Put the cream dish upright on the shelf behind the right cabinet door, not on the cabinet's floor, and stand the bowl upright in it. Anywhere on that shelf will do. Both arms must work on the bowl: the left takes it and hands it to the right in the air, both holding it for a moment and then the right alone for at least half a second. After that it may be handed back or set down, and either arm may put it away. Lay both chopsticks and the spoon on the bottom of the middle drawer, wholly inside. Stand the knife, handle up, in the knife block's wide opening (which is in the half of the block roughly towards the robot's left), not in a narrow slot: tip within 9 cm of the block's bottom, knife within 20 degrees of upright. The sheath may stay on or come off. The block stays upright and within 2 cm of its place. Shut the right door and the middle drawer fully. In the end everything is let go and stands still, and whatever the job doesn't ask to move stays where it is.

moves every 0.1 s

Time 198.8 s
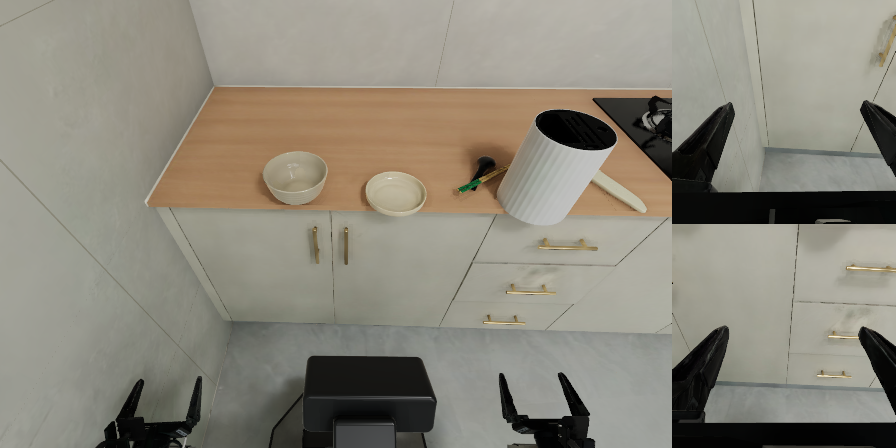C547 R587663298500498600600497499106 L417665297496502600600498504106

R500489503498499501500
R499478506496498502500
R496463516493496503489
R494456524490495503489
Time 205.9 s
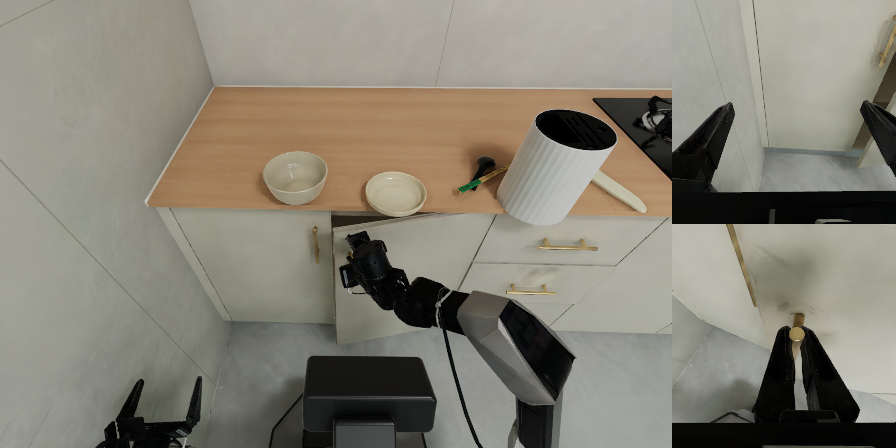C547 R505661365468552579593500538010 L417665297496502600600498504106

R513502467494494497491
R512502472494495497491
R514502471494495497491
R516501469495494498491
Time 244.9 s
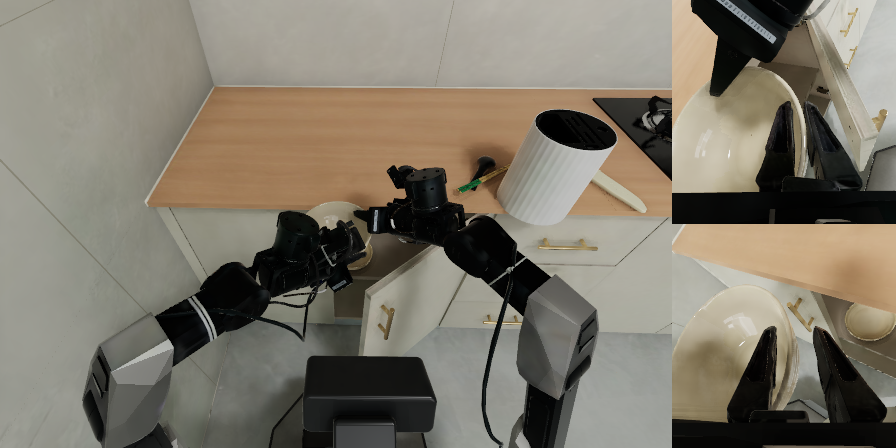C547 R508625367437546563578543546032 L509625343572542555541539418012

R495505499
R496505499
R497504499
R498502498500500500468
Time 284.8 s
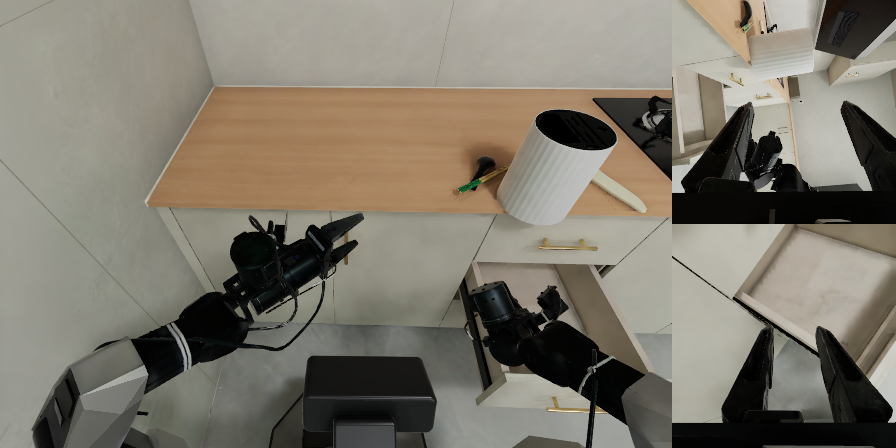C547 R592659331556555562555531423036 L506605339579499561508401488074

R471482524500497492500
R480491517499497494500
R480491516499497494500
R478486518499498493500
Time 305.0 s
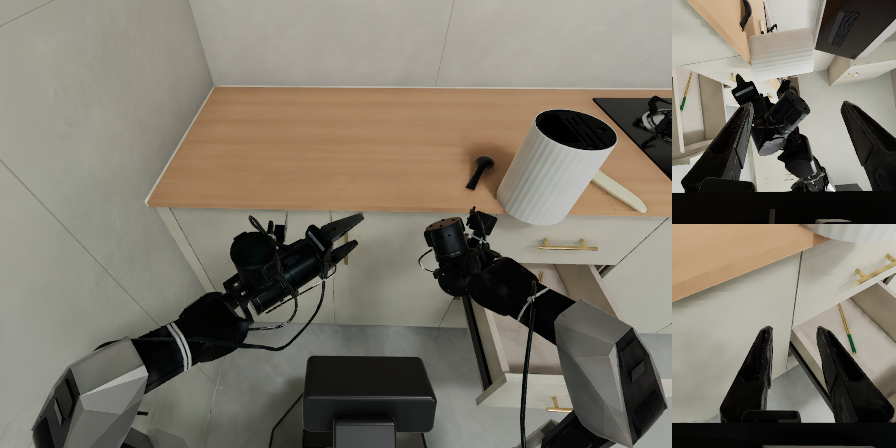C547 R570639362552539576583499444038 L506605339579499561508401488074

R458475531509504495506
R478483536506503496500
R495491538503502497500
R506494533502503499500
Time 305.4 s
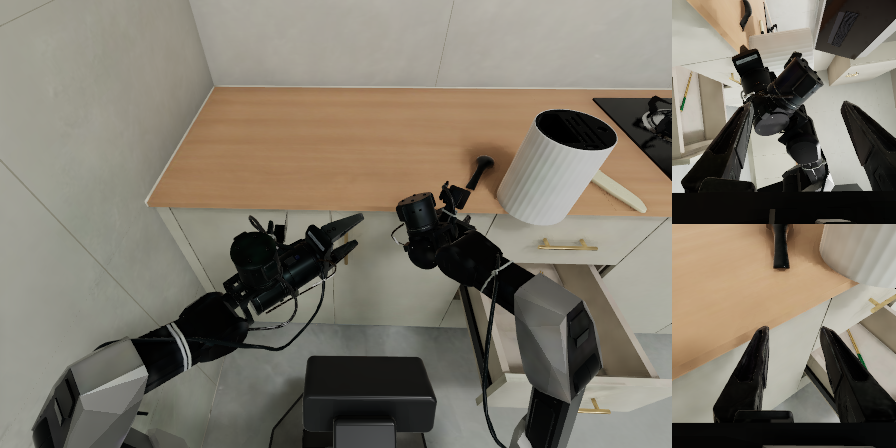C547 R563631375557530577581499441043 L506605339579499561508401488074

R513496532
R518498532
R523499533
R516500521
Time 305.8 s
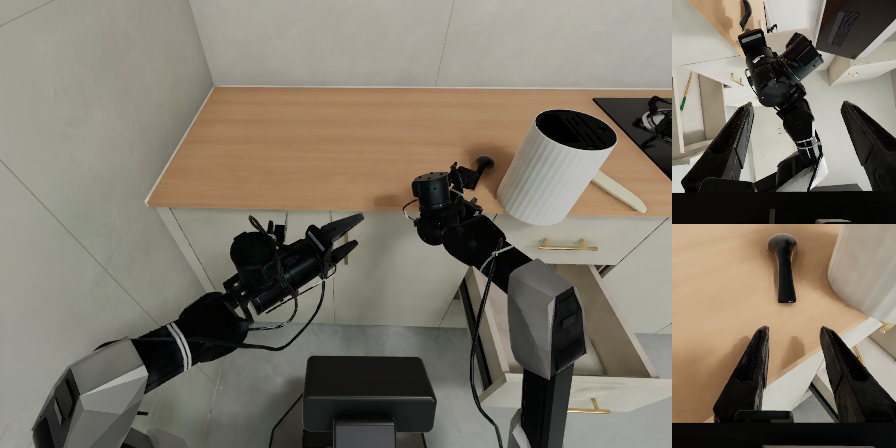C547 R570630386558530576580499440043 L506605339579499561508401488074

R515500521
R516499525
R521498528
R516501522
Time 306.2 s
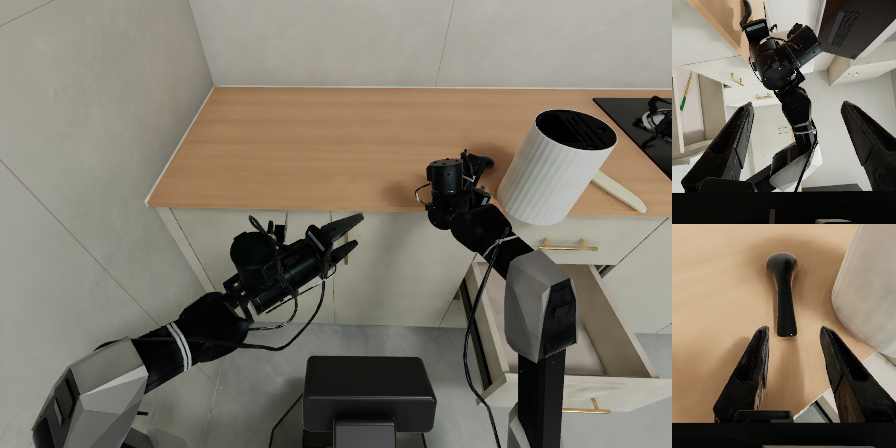C547 R576628394558529576580500440043 L506605339579499561508401488074

R512502518
R510502516
R509501514
R509501512
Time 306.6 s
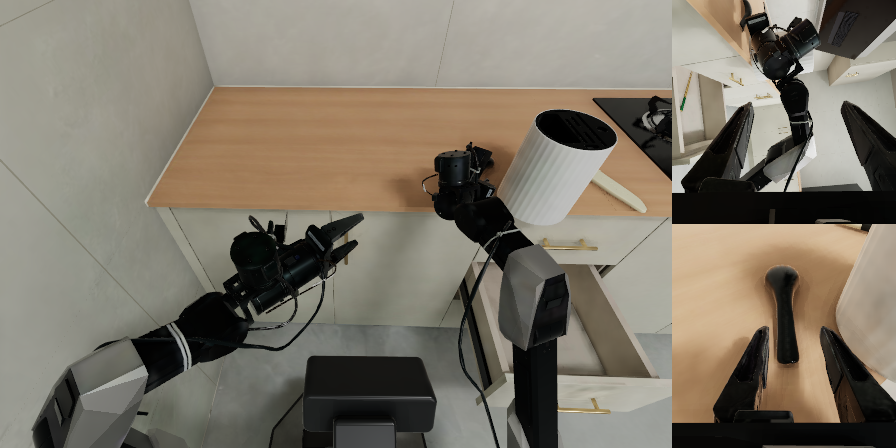C547 R580628400558529576580500440043 L506605339579499561508401488074

R506502510
R505502508
R504502508
R505501508
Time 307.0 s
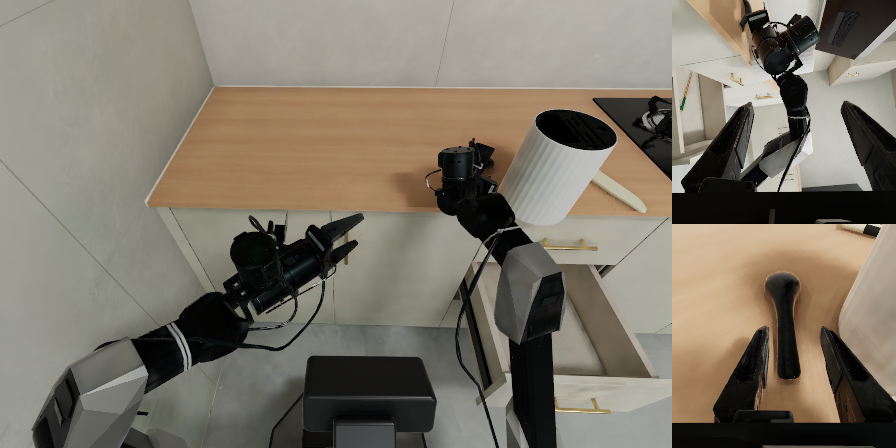C547 R582628402558529576580500440043 L506605339579499561508401488074

R505501508
R504502506
R502502503
R500502501
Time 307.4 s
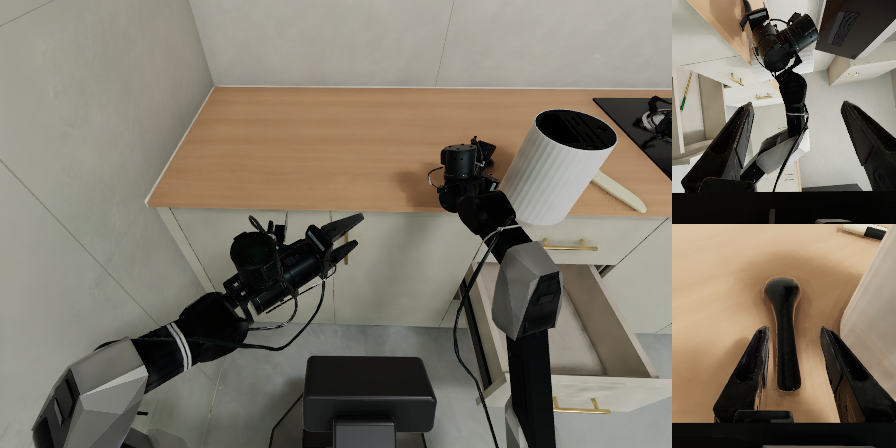C547 R583628404558529576580500440043 L506605339579499561508401488074

hold
hold
R503505508501500499500
R506510516
R508516519501501499500
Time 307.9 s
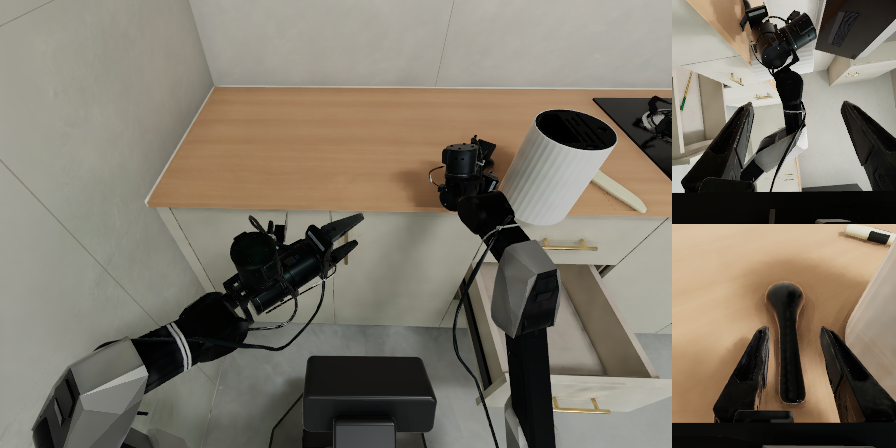C547 R585629407558527577580500440043 L506605339579499561508401488074

R508521519501501498500
R505520513
R504519506
R502511502499501500460
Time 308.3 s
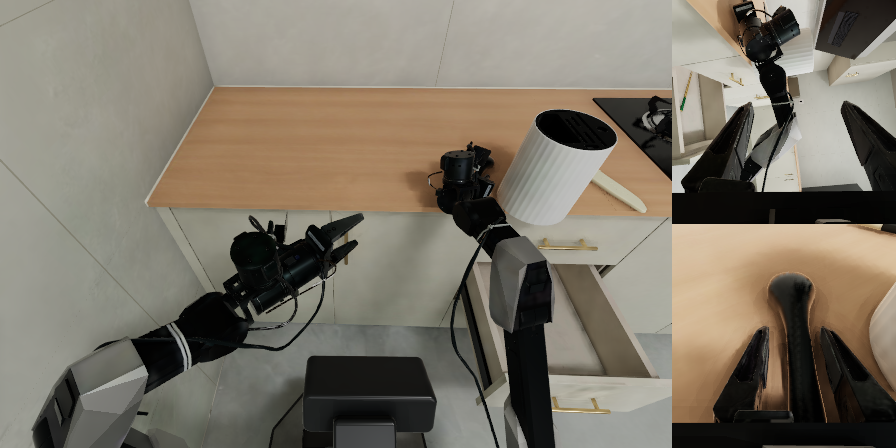C547 R586636412559526577579500439036 L506605339579499561508401488074

R501504500499500500460
R500500500500500500471
R500500500500500500479
R501499500500500500479
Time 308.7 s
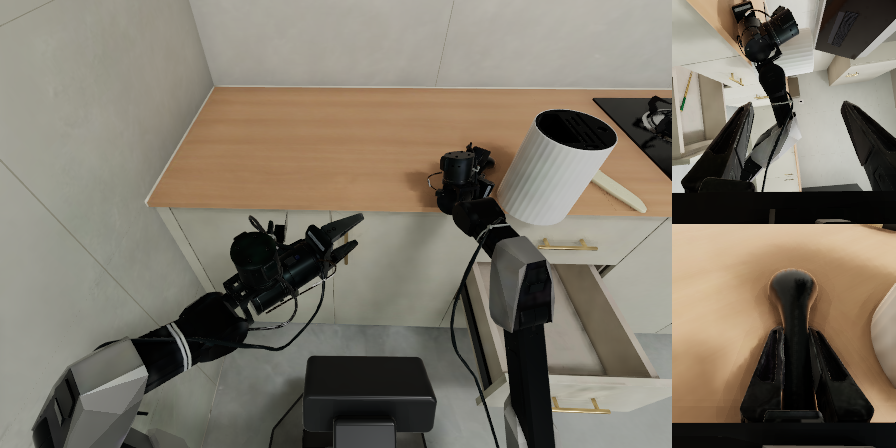C547 R586636412559526577579499439022 L506605339579499561508401488074

R501500500501501500479
R499495498
R498489497
R495484494
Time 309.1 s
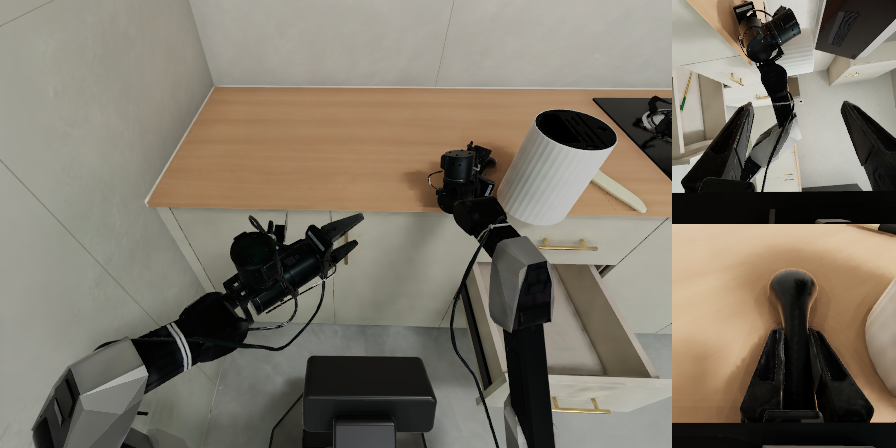C547 R587634411560527576579498439022 L506605339579499561508401488074

R493481492
R491483490
R491483490
R494488494
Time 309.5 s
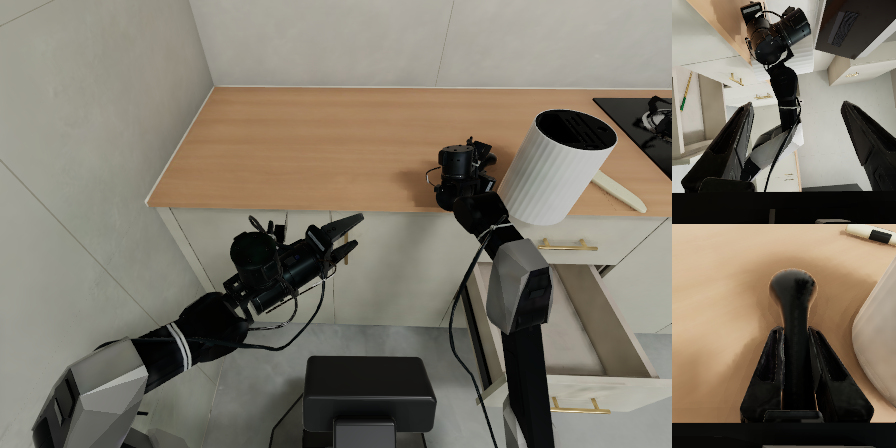C547 R584630408560527576579498439022 L506605339579499561508401488074

R497492497
R499497499
R499498499
R499498499
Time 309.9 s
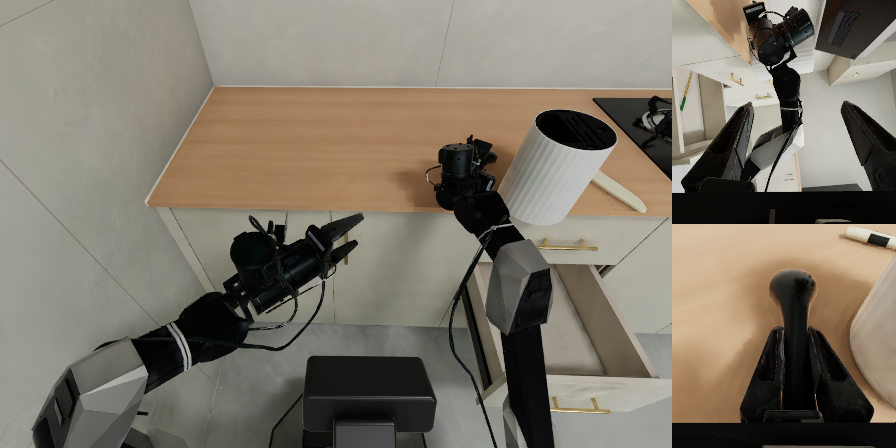C547 R584628407559526576579499439022 L506605339579499561508401488074

R499498499
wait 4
R494497490500494500490
R488495480500489500490
R487490467499486501490
R488483461500485501490
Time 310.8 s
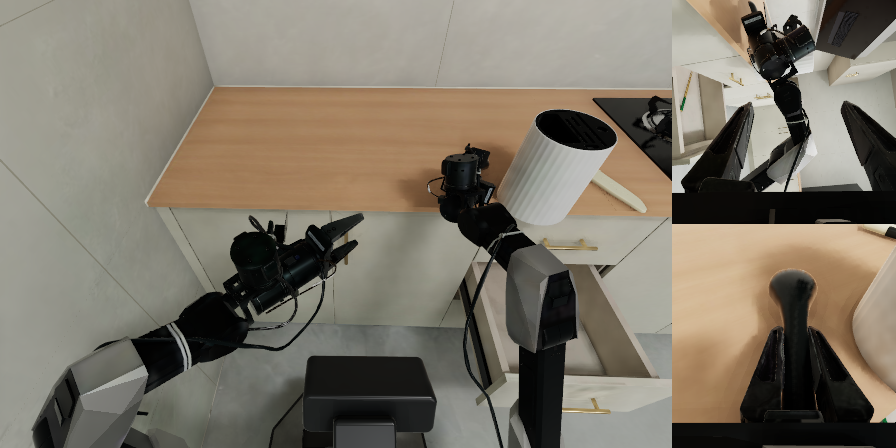C547 R579629401547528583587498451022 L506605339579499561508401488074

R492483465500488501490
R496488464498489501490
R499494463496489501490
R501495460495489501490
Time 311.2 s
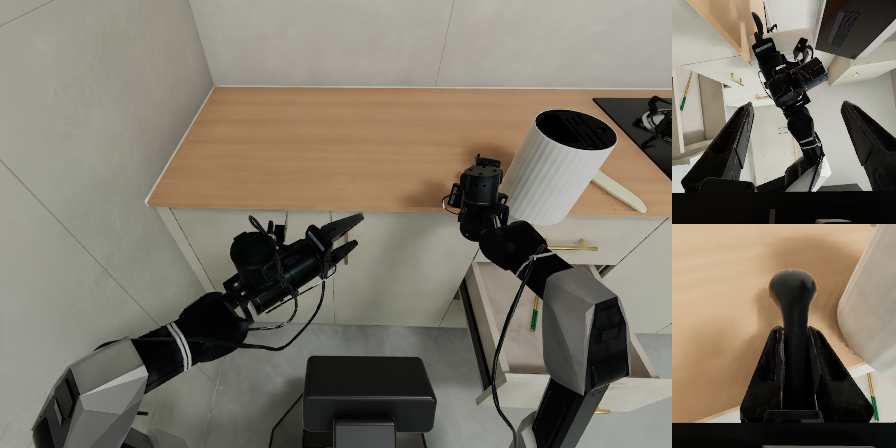C547 R576626388533533589594498466022 L506605339579499561508401488074

R505493460495490502490
R509494460494491502490
R512496459493492502490
R509496473496495501490
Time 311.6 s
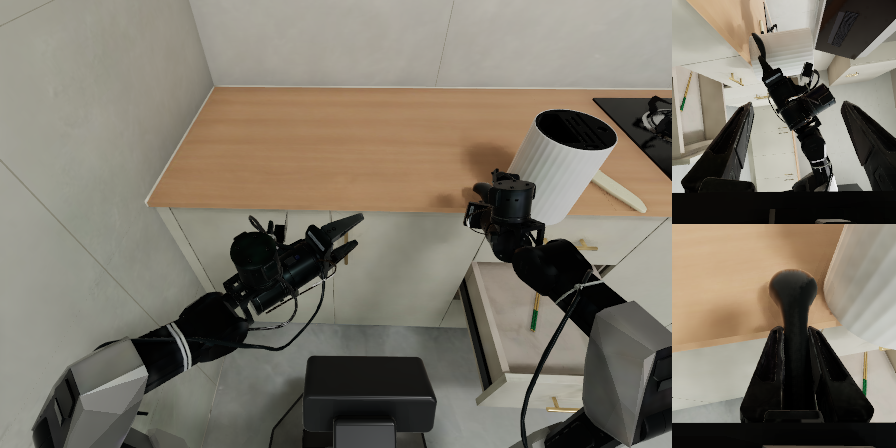C547 R578626373520541589598498478022 L506605339579499561508401488074

R511498474496496501490
R511504470493494501490
R514506463491493501490
R511498476496496501490
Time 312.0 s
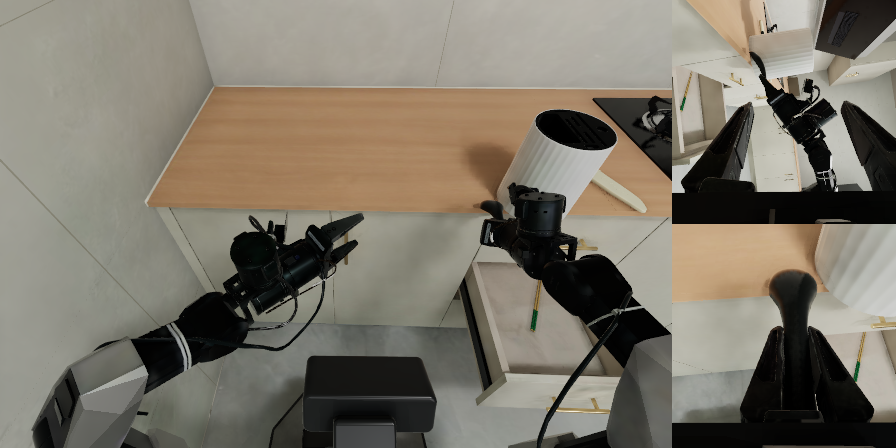C547 R581628362512550586599498487022 L506605339579499561508401488074

R514503479496498501490
R516515477493497502490
R521521472491498502490
R515510481495500501490
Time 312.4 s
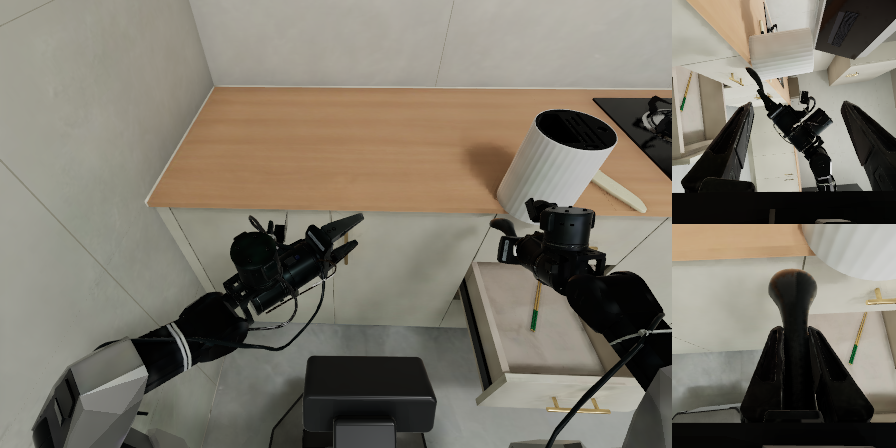C547 R587633354508558581600500490022 L506605339579499561508401488074

R516513487496501501490
R519523490494501501490
R525531488492503501490
R516520492495502501490
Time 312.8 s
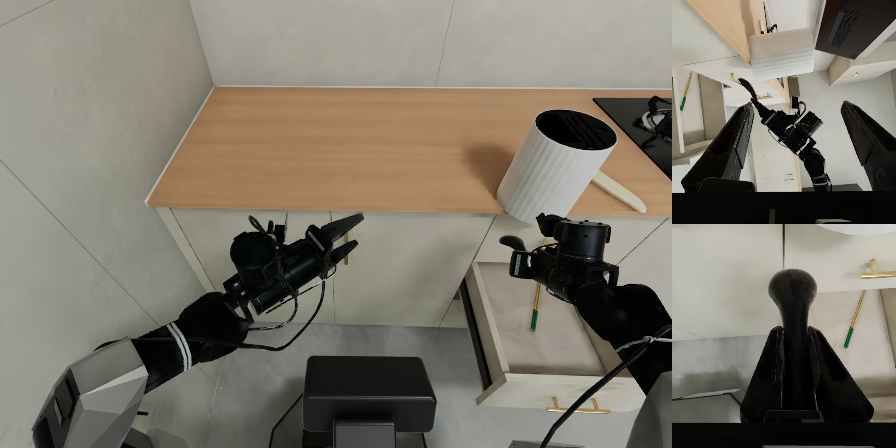C547 R593641350508564576599501489022 L506605339579499561508401488074

R516519495496503501490
R519524497496504501490
R524533496494505501490
R515523497495503501490
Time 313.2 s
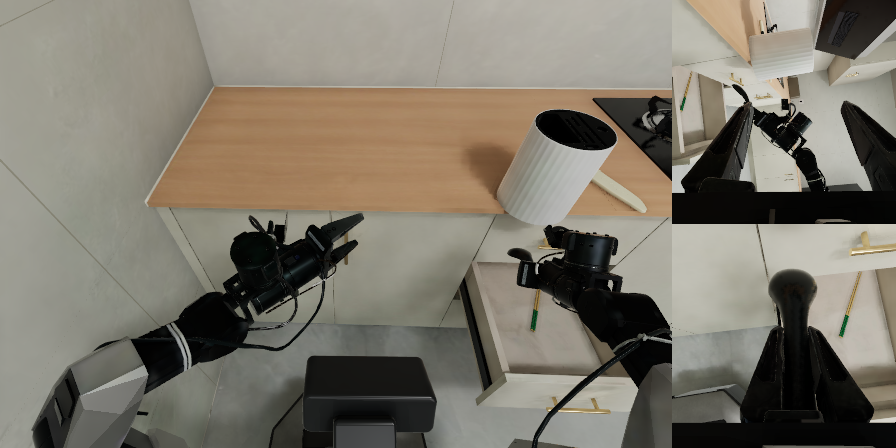C547 R600649348511568572599501484022 L506605339579499561508401488074

R516523498495503501490
R519527498495503501490
R524536496493505501490
R515526498495503501490
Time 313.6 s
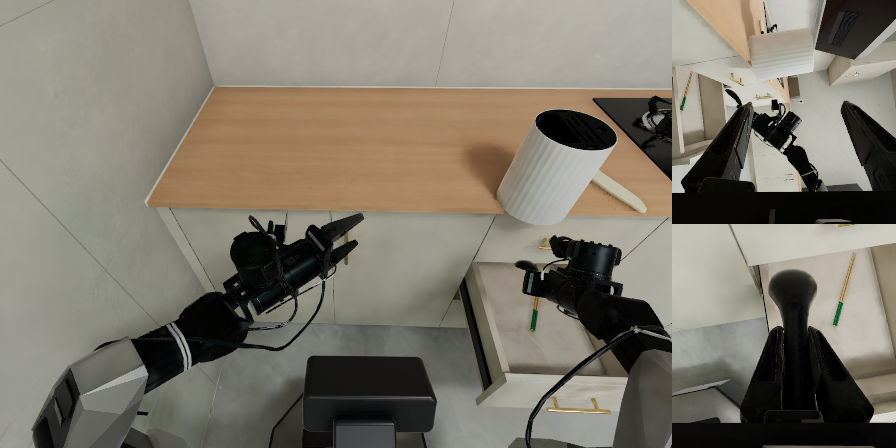C547 R606659347514572568598501479022 L506605339579499561508401488074

R515525498495503501490
R518528498494503501490
R523534497493505502490
R515526497495503502490
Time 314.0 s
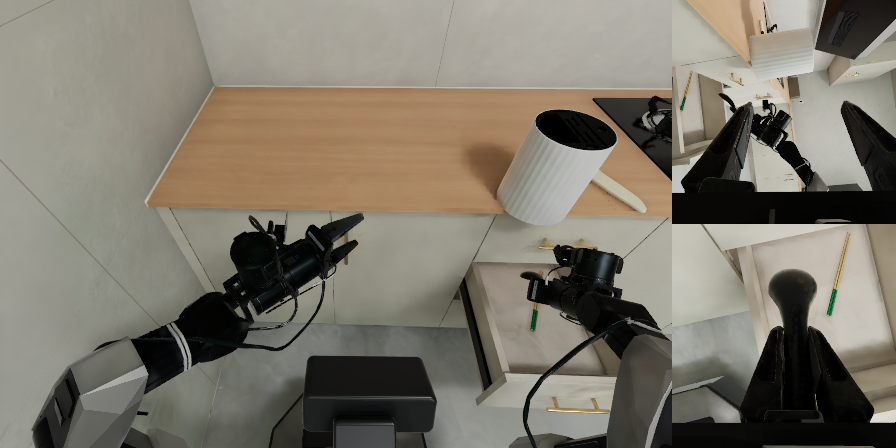C547 R613668346516576563597501474022 L506605339579499561508401488074

R515526498495503502490
R518529498495503501490
R522536497493504501490
R514527497494503502490
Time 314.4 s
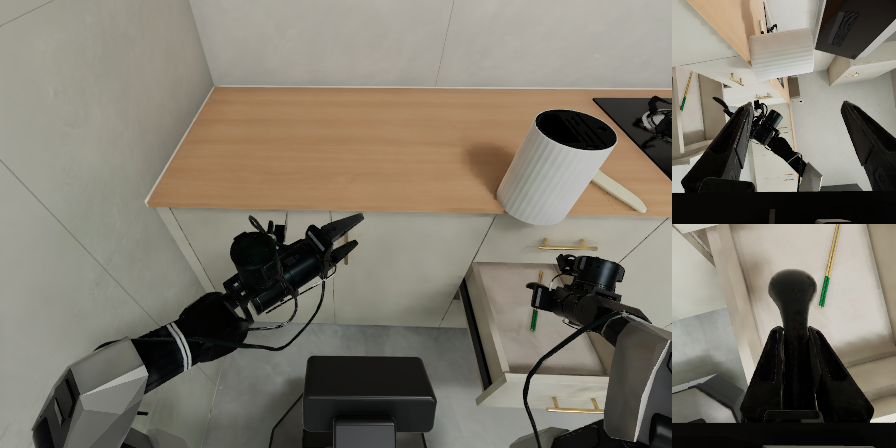C547 R619677345518580557595500470022 L506605339579499561508401488074

R512527500496502502490
R515531502497502501490
R518539501496503501490
R511530499496502502490
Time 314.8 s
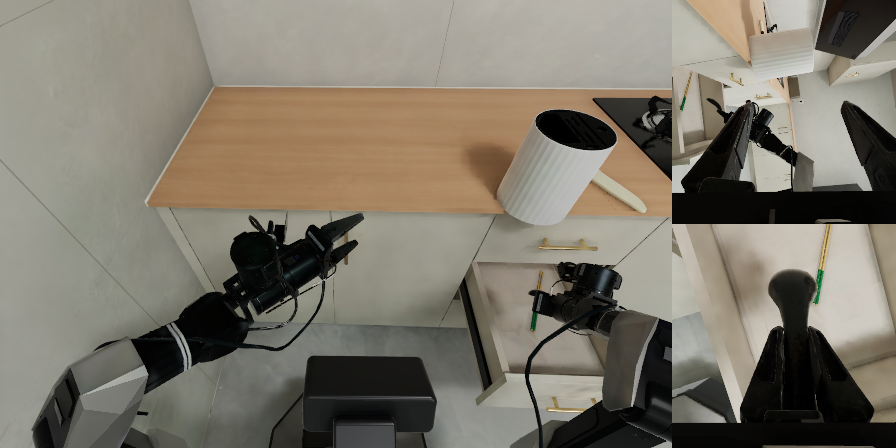C547 R625687346519582554594500467022 L506605339579499561508401488074

R508529502497502501490
R510532506
R512541506498502501490
R507532501497501502490
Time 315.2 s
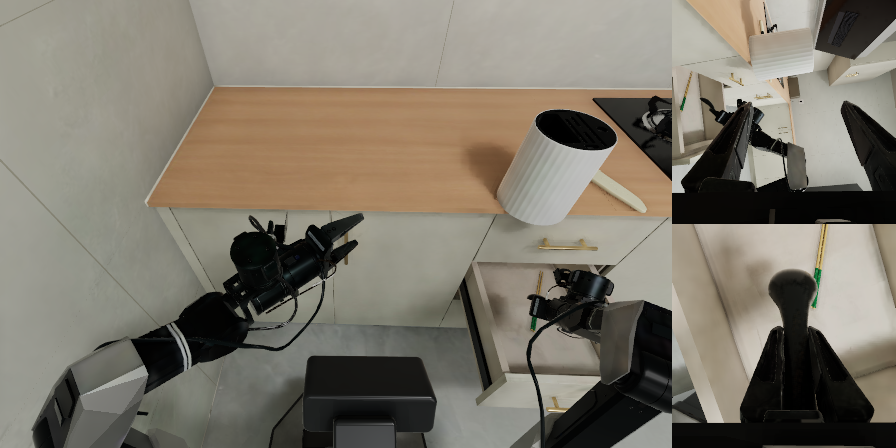C547 R629697348521582554594499465022 L506605339579499561508401488074

R504531504499500501490
R505533510502500500490
R506542510501500500490
R502534503
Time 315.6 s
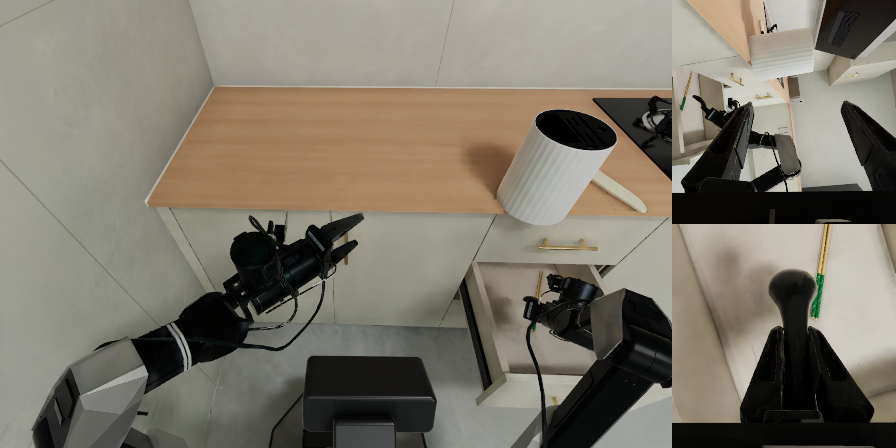C547 R631708352522580556594499465022 L506605339579499561508401488074

R502532504499500501490
R504533510501500500490
R504542511501500500490
R500534503
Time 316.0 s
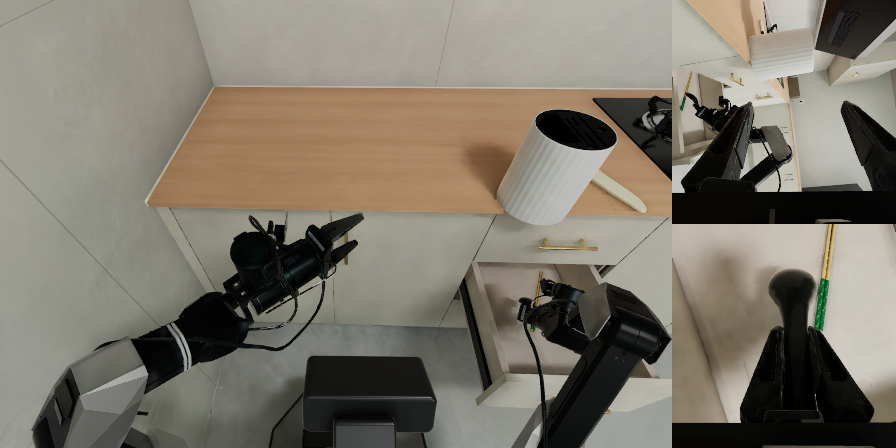C547 R633718356524577559593499464022 L506605339579499561508401488074

R500534503499500501490
R501534509
R500534507500499501490
R499535505
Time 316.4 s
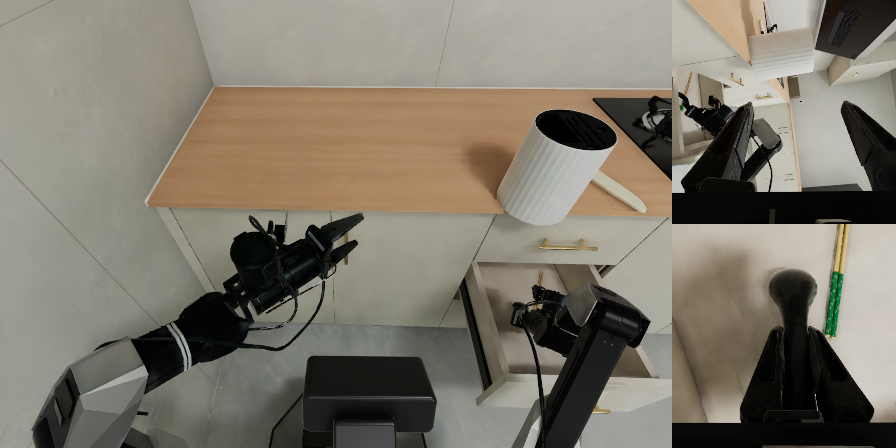C547 R634728359524577560593499464022 L506605339579499561508401488074

R500533506
R500531506
R498529504
R496527497496500502490
